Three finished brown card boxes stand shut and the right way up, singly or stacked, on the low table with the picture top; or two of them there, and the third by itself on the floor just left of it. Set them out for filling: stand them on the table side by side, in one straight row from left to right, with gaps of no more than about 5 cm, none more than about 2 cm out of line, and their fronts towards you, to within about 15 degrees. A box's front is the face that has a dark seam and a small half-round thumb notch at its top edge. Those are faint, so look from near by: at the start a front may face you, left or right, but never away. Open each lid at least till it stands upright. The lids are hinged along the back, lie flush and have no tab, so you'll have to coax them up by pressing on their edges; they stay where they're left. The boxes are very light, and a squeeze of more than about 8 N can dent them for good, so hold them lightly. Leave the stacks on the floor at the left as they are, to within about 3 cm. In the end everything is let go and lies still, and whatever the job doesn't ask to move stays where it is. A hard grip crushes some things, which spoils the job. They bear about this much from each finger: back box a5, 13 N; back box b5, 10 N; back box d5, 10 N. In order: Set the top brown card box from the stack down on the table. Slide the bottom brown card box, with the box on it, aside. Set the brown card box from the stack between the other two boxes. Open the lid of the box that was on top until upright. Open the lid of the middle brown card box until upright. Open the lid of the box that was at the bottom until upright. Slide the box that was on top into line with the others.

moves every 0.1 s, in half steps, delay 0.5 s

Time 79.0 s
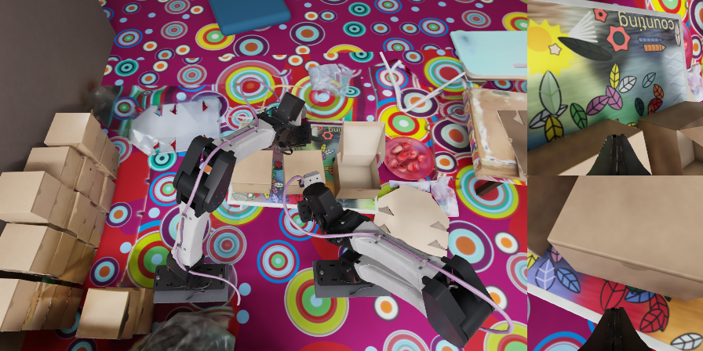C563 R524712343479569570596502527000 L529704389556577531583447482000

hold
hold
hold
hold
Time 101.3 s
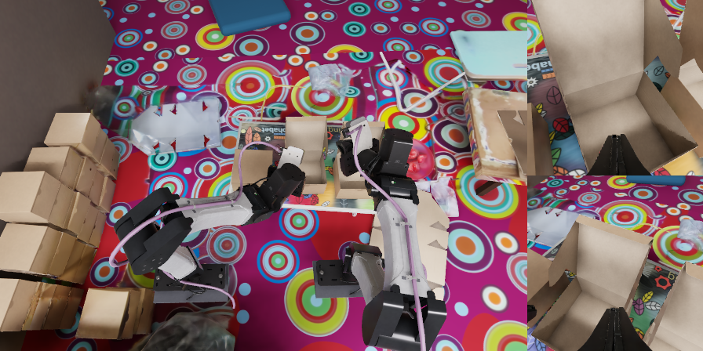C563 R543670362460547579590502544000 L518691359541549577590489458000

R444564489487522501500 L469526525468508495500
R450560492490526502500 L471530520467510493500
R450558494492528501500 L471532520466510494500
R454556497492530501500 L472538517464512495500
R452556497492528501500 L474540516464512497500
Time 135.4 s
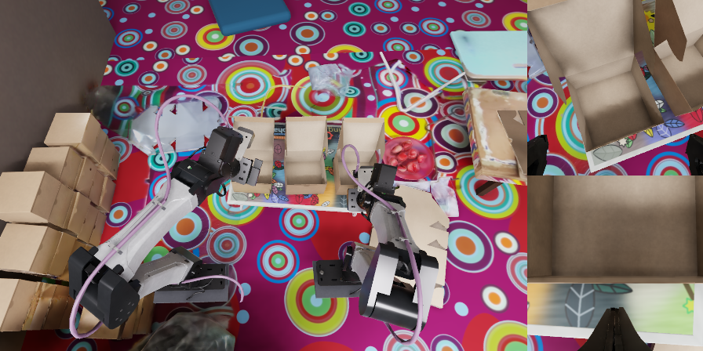C563 R566720342502589546600501495000 L481677357530574560591497458089

R500478500
R500458500
R502436499
R504424505
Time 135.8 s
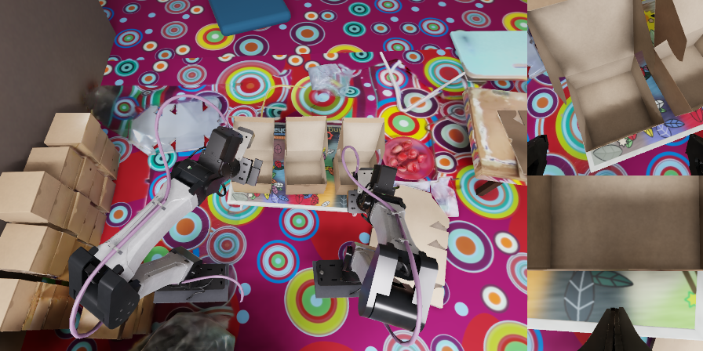C563 R566721341502589545600500496000 L481677357530574560591497458089

R502426499
R497432493
R476428505503500501522
R455420522511498502522
R439414537518498502538
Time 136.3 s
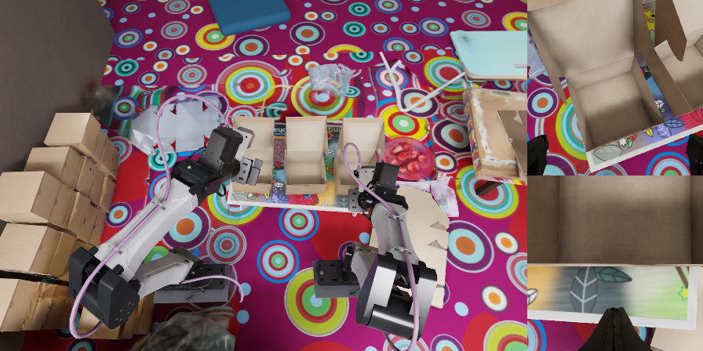C563 R566712342502588547600500495000 L481677357530574560591497458089

R439412543522504502524
R445410547525508503535
R448406548527510502523
R449402550527512504534
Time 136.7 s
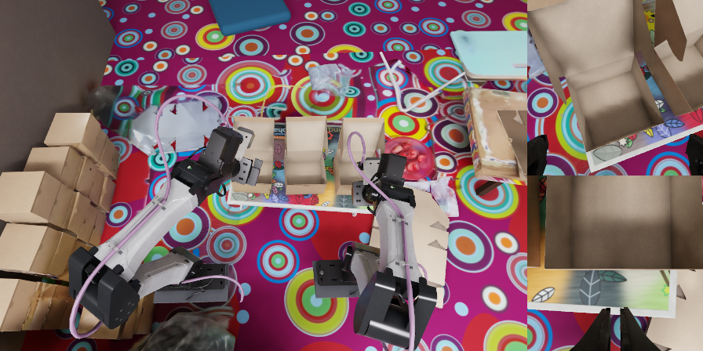C563 R563703343501587549600499498020 L481677357530574560591497458089

R448400554529512504523
R470430539520512503513
R491458527514514503500
R505474519510512503500
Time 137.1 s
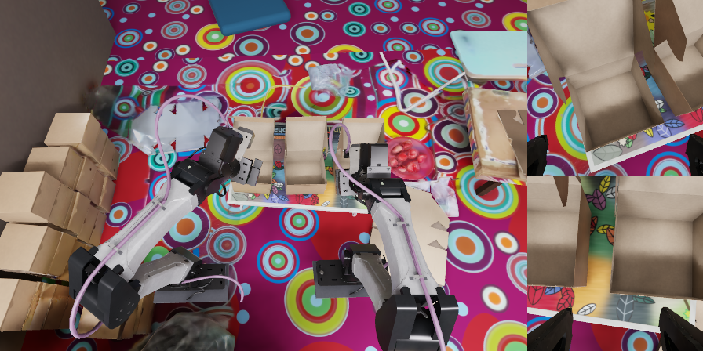C563 R552691349498582558600500504066 L481677357530574560591497458089

R505478518510510503500
R502478516509508501500
R500478517509506501500
R500478517509504501500
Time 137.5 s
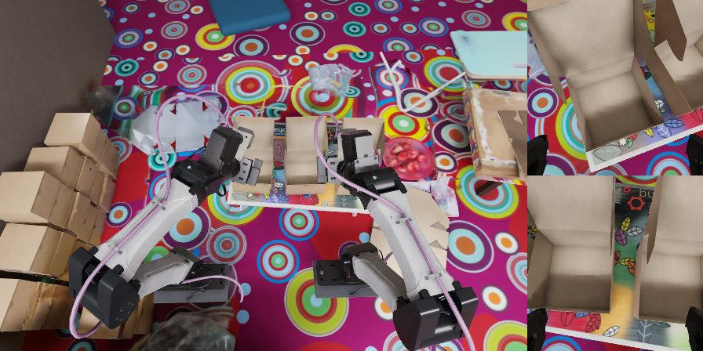C563 R544681353497577564600501503088 L481677357530574560591497458089

R497480514507502502500
R497488508
R497494503
hold
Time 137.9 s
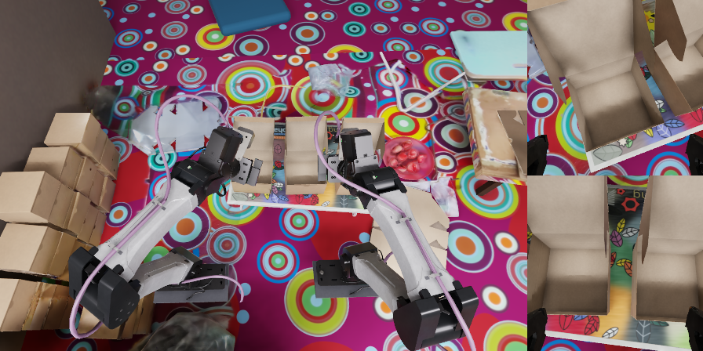C563 R546680354500576565600500499088 L481677357530574560591497458089

hold
hold
hold
hold
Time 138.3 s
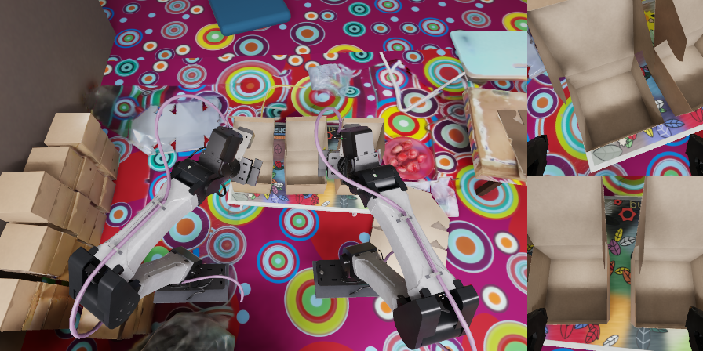C563 R545678356500574567600501498088 L481677357530574560591497458089

hold
hold
hold
hold
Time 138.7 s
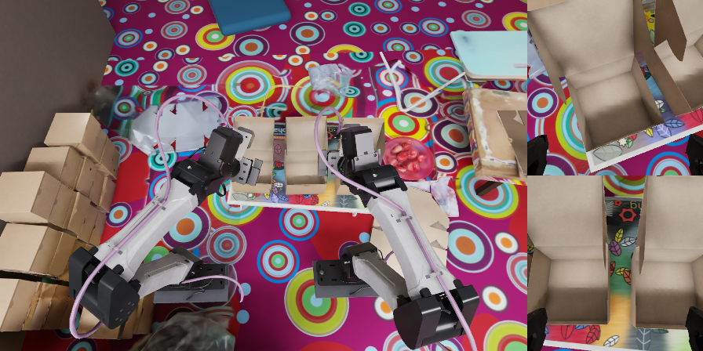C563 R545678356500574567600501498088 L481677357530574560591497458089

hold
hold
hold
hold
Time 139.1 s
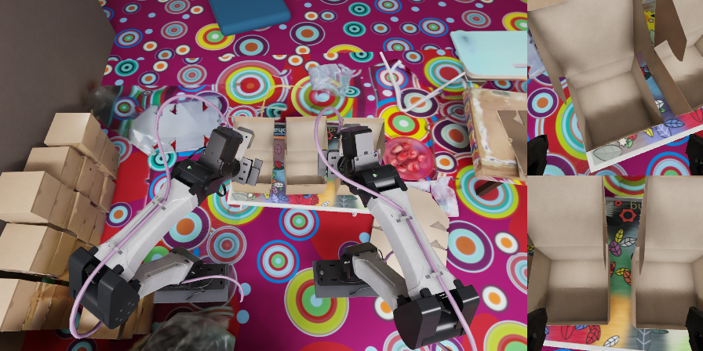C563 R545678356500574567600501498088 L481677357530574560591497458089

done
